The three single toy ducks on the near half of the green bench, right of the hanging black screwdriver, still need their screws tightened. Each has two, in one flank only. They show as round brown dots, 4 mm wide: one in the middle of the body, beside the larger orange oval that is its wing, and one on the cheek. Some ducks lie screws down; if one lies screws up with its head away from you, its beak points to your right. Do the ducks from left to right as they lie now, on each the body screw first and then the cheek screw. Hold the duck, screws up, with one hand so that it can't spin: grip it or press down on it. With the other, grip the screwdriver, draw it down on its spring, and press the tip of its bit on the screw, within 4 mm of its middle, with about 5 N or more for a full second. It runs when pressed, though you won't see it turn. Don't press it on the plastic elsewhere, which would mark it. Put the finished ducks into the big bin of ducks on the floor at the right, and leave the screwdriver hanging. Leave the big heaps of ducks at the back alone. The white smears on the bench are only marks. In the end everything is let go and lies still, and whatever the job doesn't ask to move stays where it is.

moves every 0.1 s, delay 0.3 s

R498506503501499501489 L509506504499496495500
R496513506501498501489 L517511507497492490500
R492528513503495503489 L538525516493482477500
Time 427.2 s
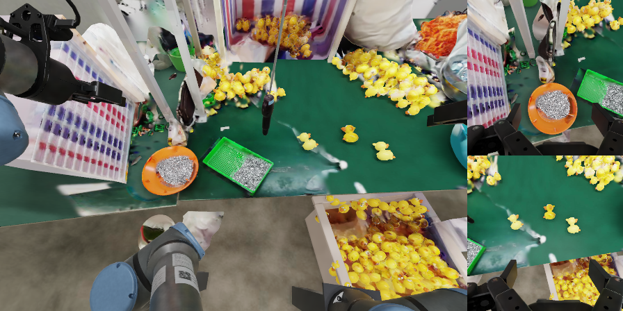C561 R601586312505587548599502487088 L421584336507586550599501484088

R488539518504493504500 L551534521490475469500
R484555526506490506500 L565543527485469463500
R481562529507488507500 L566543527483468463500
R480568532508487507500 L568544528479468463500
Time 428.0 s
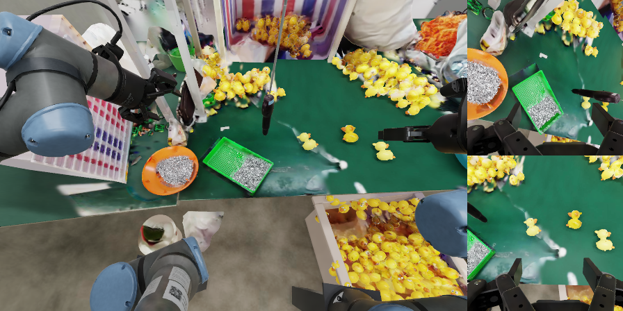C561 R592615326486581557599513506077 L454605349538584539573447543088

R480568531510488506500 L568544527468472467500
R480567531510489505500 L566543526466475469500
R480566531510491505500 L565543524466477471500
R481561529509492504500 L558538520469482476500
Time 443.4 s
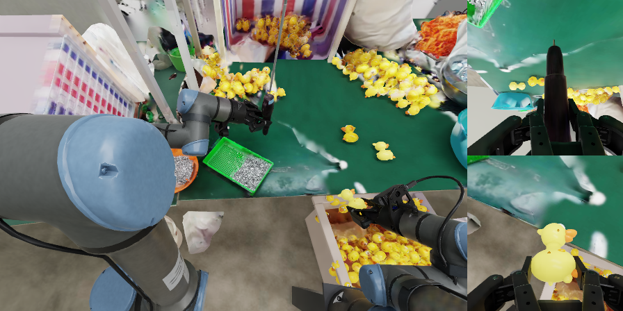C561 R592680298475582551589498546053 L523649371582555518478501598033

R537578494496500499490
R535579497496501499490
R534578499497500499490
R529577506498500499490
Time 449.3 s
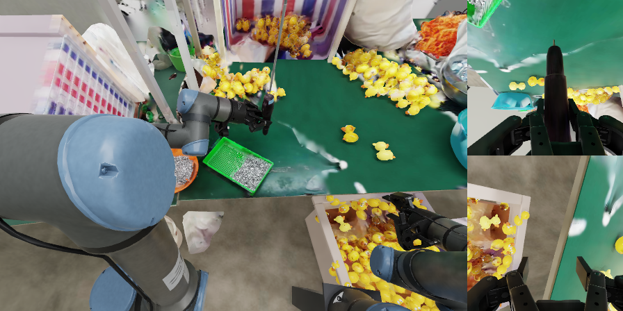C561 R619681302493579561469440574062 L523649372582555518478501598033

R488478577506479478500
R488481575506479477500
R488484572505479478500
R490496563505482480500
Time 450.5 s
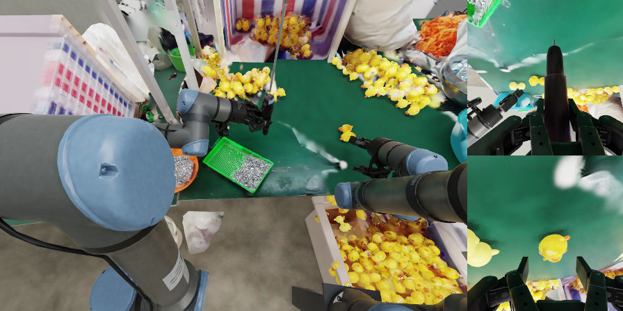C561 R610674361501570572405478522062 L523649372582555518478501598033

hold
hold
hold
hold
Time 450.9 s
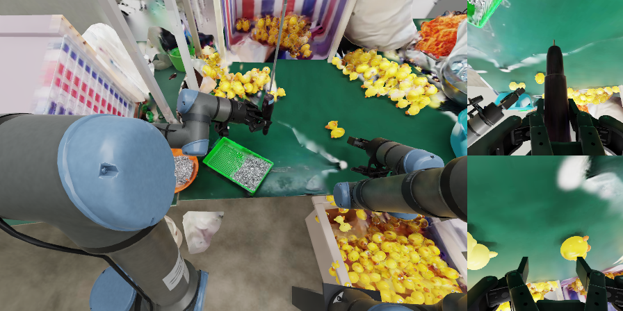C561 R610675362501570572404480521062 L523649372582555518478501598033

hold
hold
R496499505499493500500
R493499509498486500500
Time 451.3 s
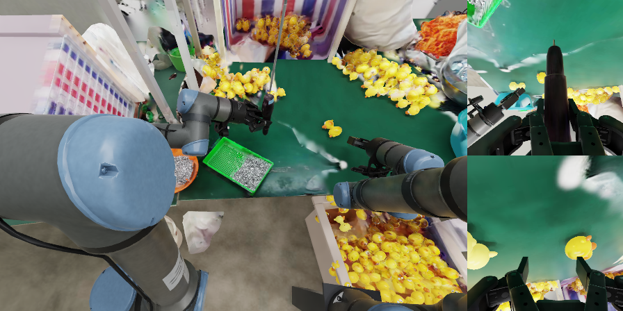C561 R610675362501570572404480521062 L523649372582555518478501598033

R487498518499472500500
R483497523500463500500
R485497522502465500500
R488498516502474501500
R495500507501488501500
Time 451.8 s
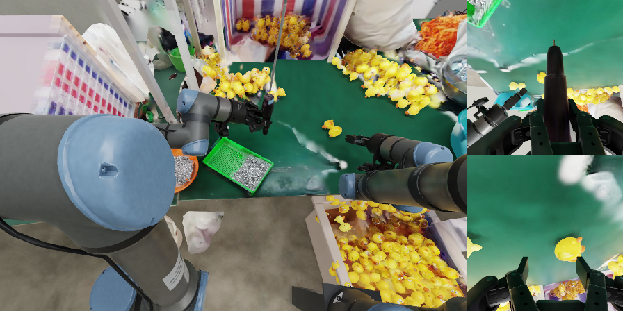C561 R607675367484571569402480499062 L523649372582555518478501598033

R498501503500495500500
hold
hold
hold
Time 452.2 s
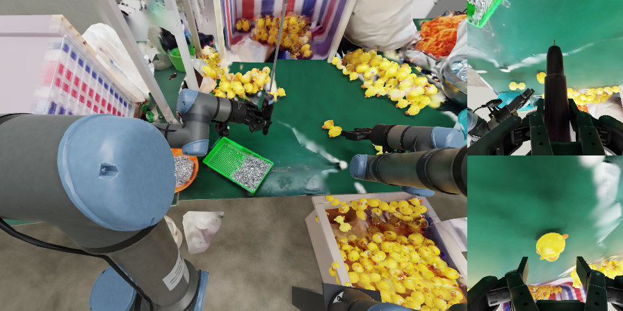C561 R603674372464569563407479470062 L523649372582555518478501598033

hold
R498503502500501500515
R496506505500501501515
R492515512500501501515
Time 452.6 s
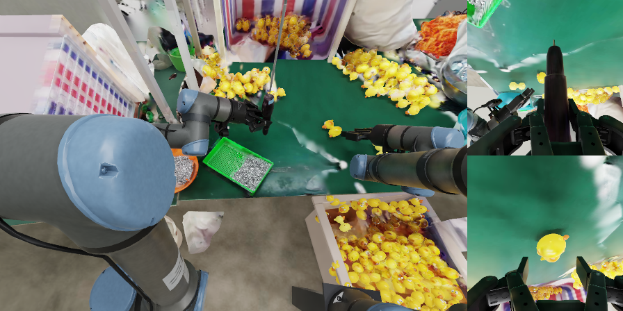C561 R603674372465569563407480470062 L523649372582555518478501598033

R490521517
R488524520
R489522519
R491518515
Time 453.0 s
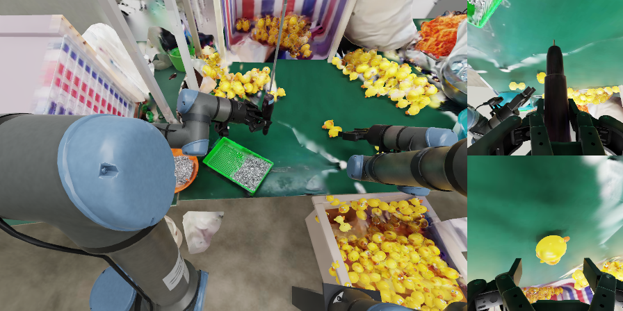C561 R602677374465569563407479471077 L523649372582555518478501598033

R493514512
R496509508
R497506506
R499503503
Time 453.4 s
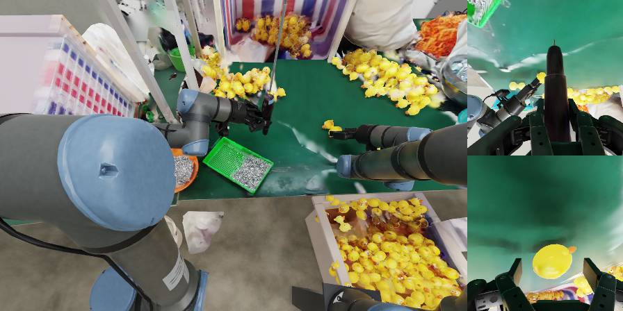C561 R598684381465569563407479471077 L523649372582555518478501598033

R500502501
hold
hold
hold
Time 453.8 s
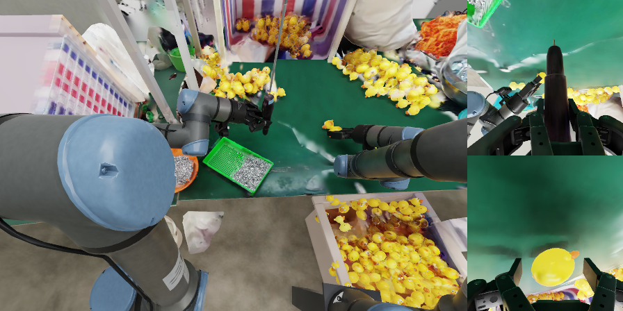C561 R597686382465569563407479471077 L523649372582555518478501598033

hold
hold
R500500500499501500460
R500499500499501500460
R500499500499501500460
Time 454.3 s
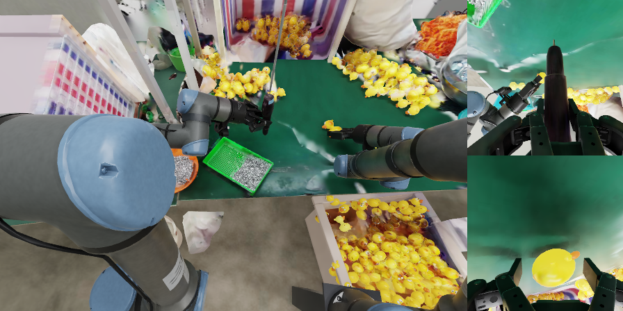C561 R597686382465569563407479471077 L523649372582555518478501598033

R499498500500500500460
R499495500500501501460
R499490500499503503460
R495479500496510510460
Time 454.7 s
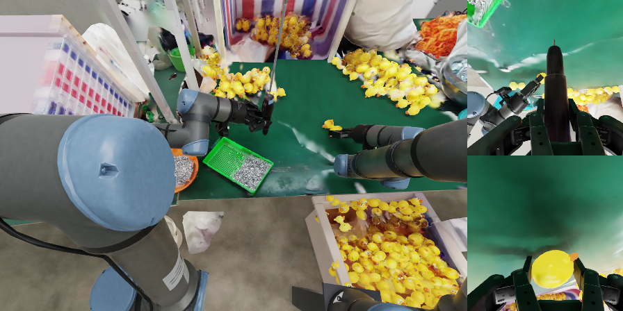C561 R597686382465569563406479472052 L523649372582555518478501598033

R491471500494517516490
R478469498490526527490
R469473496488532533490
R460478495486535540490
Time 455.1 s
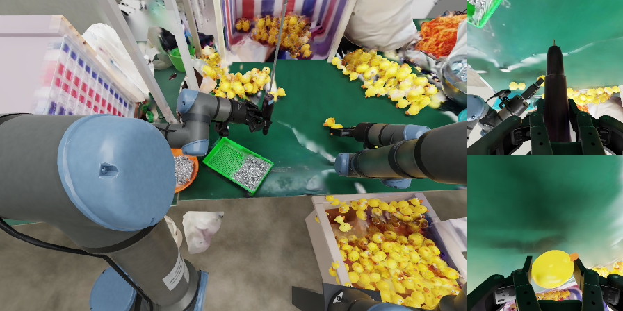C561 R597682383465569564406471480052 L523649372582555518478501598033

R458479495486536541490
R456481495485535543490
R456480494485534543490
R456484494485533544490
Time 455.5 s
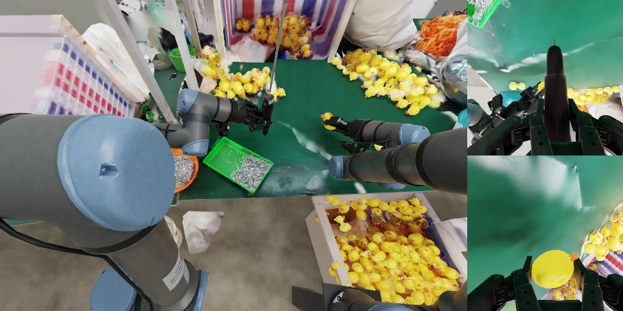C561 R585673381463563568427435521052 L523649372582555518478501598033

R455487494484532544490
R454496494484531545490
R453503494483530546490
R452509493483529547490
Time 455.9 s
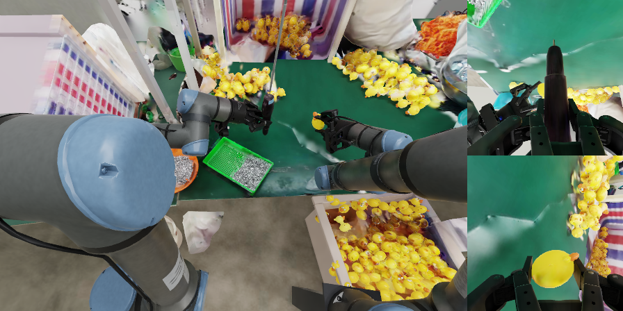C561 R570666380461556574487418555052 L523649372582555518478501598033

R452510494483527547490
R453511493483525547490
R455512493483524546490
R466514492487519536490
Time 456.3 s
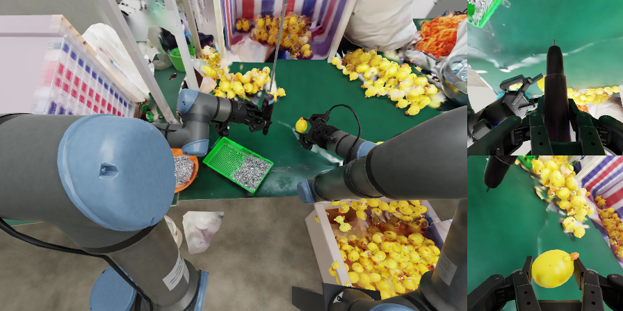C561 R553667378460548578553443563052 L523649372582555518478501598033

R475517492490514527490
R492517488495506513490
R500515485498502506490
R508511482499500500490
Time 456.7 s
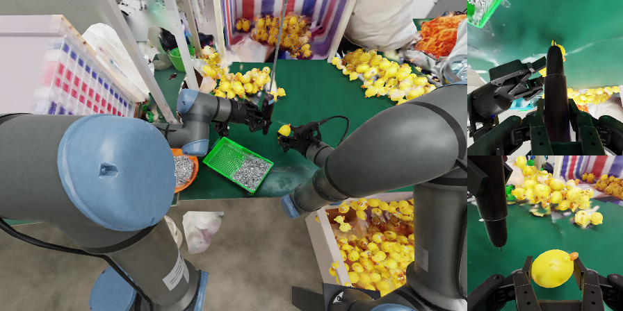C561 R538671376458541581587491549052 L523649372582555518478501598033

R509509481
R510510480495500499490
R510511480493500498490
R509513482488500498490
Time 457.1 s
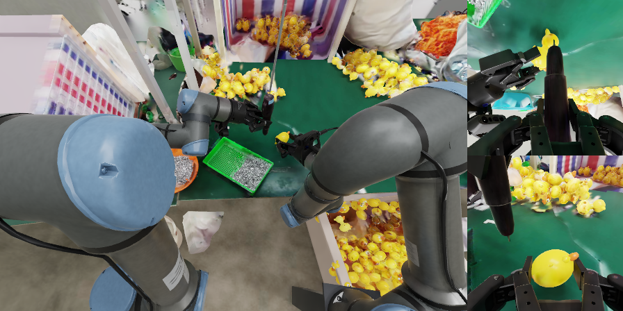C561 R538676371458540582589500545052 L523649372582555518478501598033

R508513483486500498490
R506514487483499498490
R505514489482498497490
R503511493484499497490
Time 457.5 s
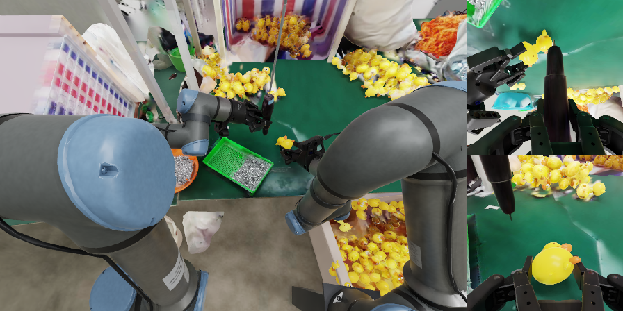C561 R542680364459549577589503545052 L523649372582555518478501598033

R502508495488499498490
R501503498494500499490
hold
hold
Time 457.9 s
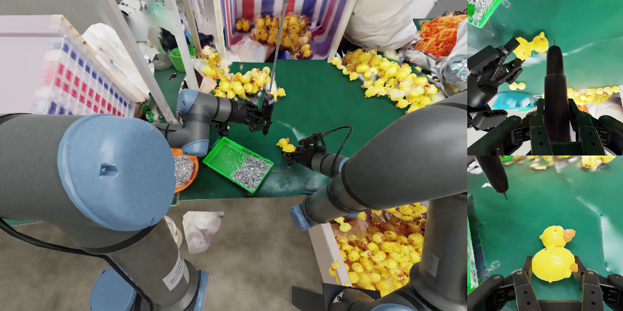C561 R543685360460565565589510545052 L523649372582555518478501598033

hold
hold
L505500497499500497490
L511501495497500495490
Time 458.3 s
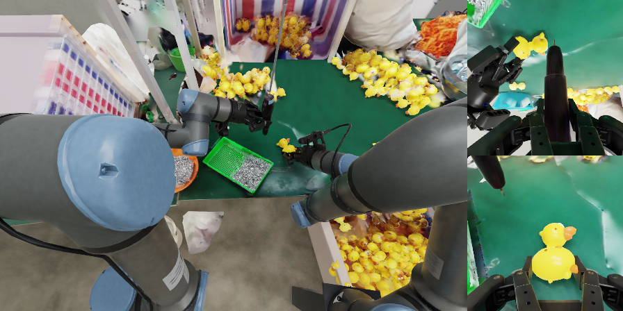C561 R544685360460567562589511545052 L523649372582555518478501598033

L523503489494500489490
L532504486491500486490
L534506485491500485490
L530508487492501488490
L520508491495501492490
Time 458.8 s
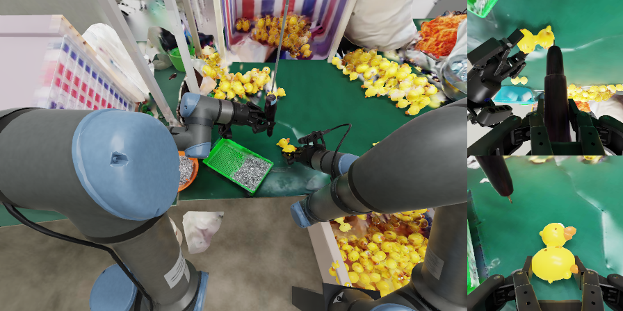C561 R544685360460567562589511545052 L528650370586548516478507597033

L513507494497501495490
L505503498
L502501499
hold
